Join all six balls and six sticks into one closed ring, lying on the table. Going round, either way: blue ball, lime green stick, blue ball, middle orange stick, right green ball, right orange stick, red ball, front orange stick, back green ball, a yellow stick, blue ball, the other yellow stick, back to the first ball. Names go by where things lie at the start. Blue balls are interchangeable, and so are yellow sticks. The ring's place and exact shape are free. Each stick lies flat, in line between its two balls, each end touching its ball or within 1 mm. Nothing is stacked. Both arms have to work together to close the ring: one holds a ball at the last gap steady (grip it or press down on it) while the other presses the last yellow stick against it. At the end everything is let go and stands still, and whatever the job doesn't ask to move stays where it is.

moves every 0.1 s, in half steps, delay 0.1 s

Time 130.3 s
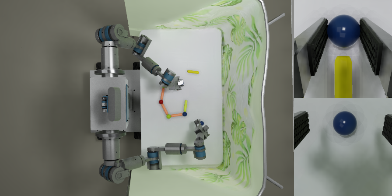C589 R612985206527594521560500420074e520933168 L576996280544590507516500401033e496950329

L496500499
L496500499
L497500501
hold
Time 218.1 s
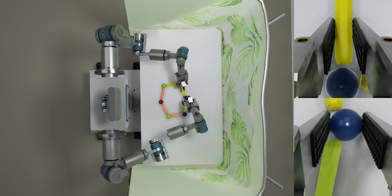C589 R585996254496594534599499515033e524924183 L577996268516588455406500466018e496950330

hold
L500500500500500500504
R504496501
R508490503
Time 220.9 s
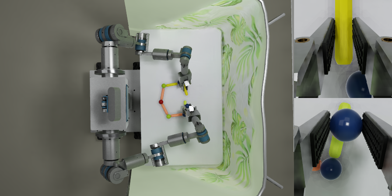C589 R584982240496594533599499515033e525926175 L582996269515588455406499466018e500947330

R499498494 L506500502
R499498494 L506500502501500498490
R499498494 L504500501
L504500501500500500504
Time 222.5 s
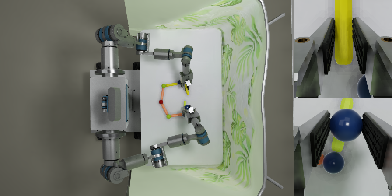C589 R583982237496594534599499515033e525927174 L585997269516588455406500466018e502946330

L502502501500500500490
L500502500500500500518
L500500500500500500519
L500500500500500500515
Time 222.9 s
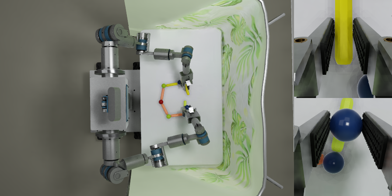C589 R583982237496594534599499515033e525927174 L585997269516588455406500466032e502946330

hold
hold
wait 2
L500478500
L500456500
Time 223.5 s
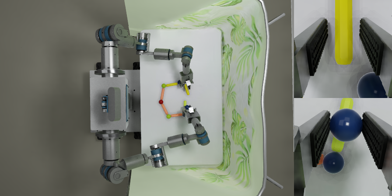C589 R583982237496594534599499515033e525927174 L585995270516588455406500466034e503945330

L503428499500500500540
L501410498500500500540
L503444499500500500529
L502486501500500500510
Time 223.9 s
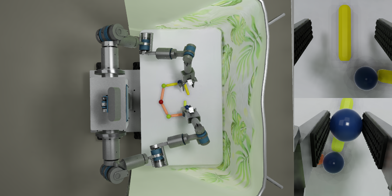C589 R583982237496594534599499515033e525927174 L586981270517588455406500466073e507943329

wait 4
Le499502502
L500500500501504498500e499500502
L500500500502506497500e498502499
L499500502503508495500e497502501
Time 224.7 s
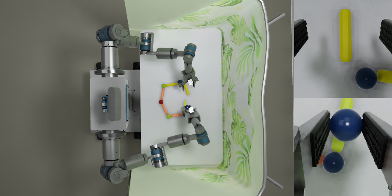C589 R583982237496594534599499515033e525927174 L586981270516588455406501467073e508942329

L497502501505510493500e497502501
L497502501505512493500e497502501
L496504502506516492500e497502501
L498504503507518490500e497502501
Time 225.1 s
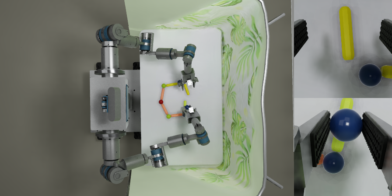C589 R583982237496594534599499515033e525927174 L585981270517589457403507476073e508942329

L496504502507520490500e498502499
L496504502507524490500e498500499
L496504502508526489500e500500500
L495504504509526487500e497502501
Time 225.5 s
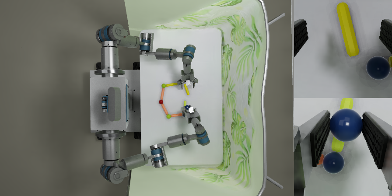C589 R583982237496594534599499515033e525927174 L584982271517590459401515493073e507943329

L495504504510528485500e497502501
L495506504512530486500e498502499
L495506504512532486500e498500499
L495504504512534486500e497502501
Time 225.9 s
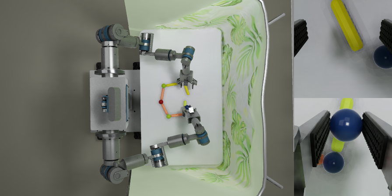C589 R583982237496594534599499515033e525927174 L584983272518591462404524514073e507943329

L495504504513536485500e497502501
L495506504513538485500e496504499
L494506505513538485500e496504499
L494504505514540483500e494504501
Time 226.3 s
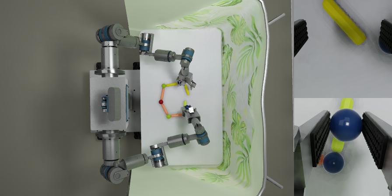C589 R583982237496594534599499515033e525927174 L582984273518592466417533545073e507943329

L492504504514542483500e494504501
L494506505516542484500e497504501
L494506505516544484500e497502501
L494504505516546484500e497502501
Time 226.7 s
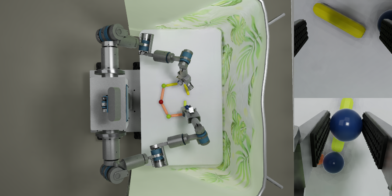C589 R583982237496594534599499515033e525927174 L581985274520593470438535570073e506944329

L494504505517546483500e496502499
L494504505519546484500e496504499
L494504505517548485500e498502499
L494504505517550485500e497502501
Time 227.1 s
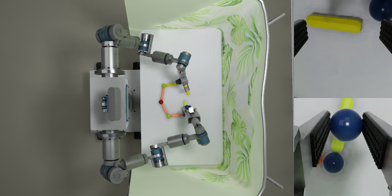C589 R583982237496594534599499515033e525927174 L580986275522595476475529592073e505944329

L493504507519550486500e496502499
L493504507519550486500e497502498
L494502505519550486500e496502499
L492502504519550486500e497502501
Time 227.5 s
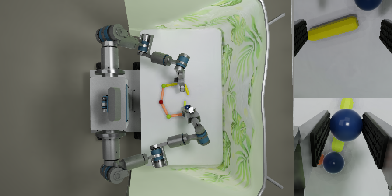C589 R583982237496594534599499515033e525927174 L578987276524595481515516598073e504945328

L494502505521550488500e497502501
L494502505521552488500e496502499
L494502505521552488500e496504499
L494502505521552488500e496504499
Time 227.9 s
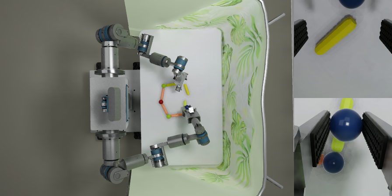C589 R583982237496594534599499515033e525927174 L577987277526595486552498585073e504945328

L494502505521552490500e497502501
L494500505521550490500e498502499
L495500504521550490500e496502499
L495500504521552490500e498502499
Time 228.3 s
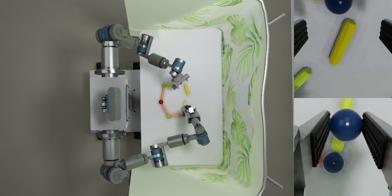C589 R583982237496594534599499515033e525927174 L576987278529595490577483561073e503946328

L493500503522550493500e497502501
L492498504522548493500e498502499
L495498504522550493500e496502499
L495500504522550493500e496502499
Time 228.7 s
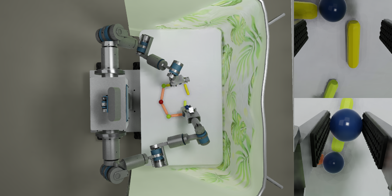C589 R583982237496594534599499515033e525927174 L575987279531595494594470519073e502947328

L495500504522548493500e496502502
L495498504521546495500e497502501
L495498504521544495500e498502499
L493498503521544495500e497502501
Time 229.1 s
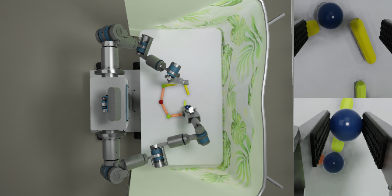C589 R583982237496594534599499515033e525927174 L574987280534594498592466481074e501947328

L493498503522544496500e497502501
L495498504521542498500e498502499
L496498502519540496500e497502501
L496498502519538496500e497502501
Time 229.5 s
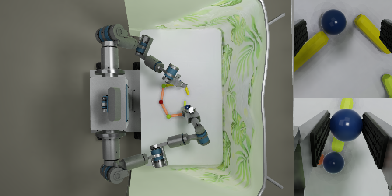C589 R583982237496594534599499515033e525927174 L572986280537593501580469448074e501947328

L495498504519538496500e497502501
L496496502518536498500e497502501
L496498502517534500500e498502499
L496498502516532499500e497502501
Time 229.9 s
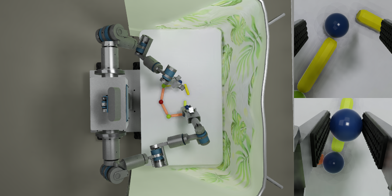C589 R583982237496594534599499515033e525927174 L571986281539592504561477424074e500948328

L496498502517532497500e497502501
L496498502516530499500e498502499
L497498501514526500500e498500499
L497498501514524500500e500500500
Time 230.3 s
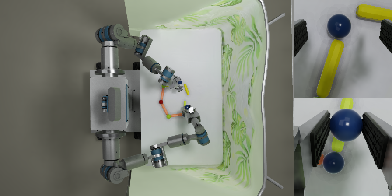C589 R583982237496594534599499515033e525927174 L571985281540591505543486411074e500948328

L497498501513524499500e499502502
L497498501511522498500e496502502
L497498501510518500500e497502501
L497498501510516500500e500500500
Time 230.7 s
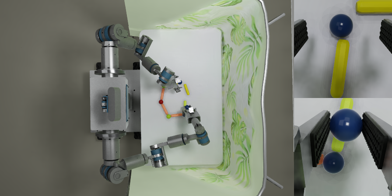C589 R583982237496594534599499515033e525927174 L570985281542591507528494404074e499948328

L499500502508514498500e499500502
L499500502507512500500e499502502
L499500502504510501500e500500500
L500498500503508499500e500500500
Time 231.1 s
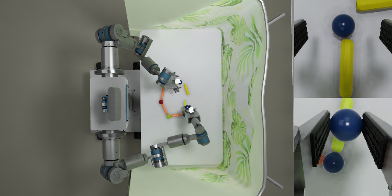C589 R583982237496594534599499515033e525927174 L570984281543590507520499402074e499948328

Le500500500
Le501500498
hold
hold
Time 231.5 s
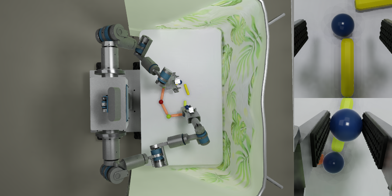C589 R583982237496594534599499515033e525927174 L570984281543590507518499402074e499949328

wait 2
L506510502502500501475
L514520505502500501475
L515520506500500500483
L515518506
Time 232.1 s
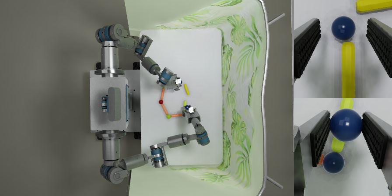C589 R583982237496594534599499515033e525927174 L572987282543590507518500402047e499949329

L511514505
L508514503
L503516502
L502516501
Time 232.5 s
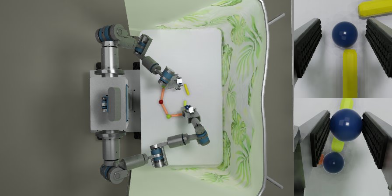C589 R583982237496594534599499515033e525927174 L574990283543590507518500402047e498949330

L502516501
L502514501
L502512501
L502510501
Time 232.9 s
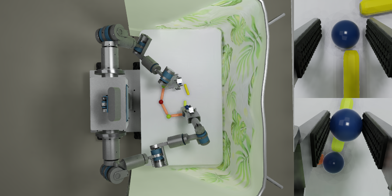C589 R583982237496594534599499515033e525927174 L574993283543590507517500402047e497950331

L502510501
L500510500
L500508500
L500508500
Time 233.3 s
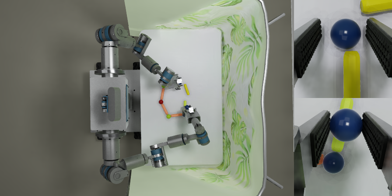C589 R583982237496594534599499515033e525927174 L574995283543590507517500401047e496950331

L500508500
L500506500
L500504500
L500506500
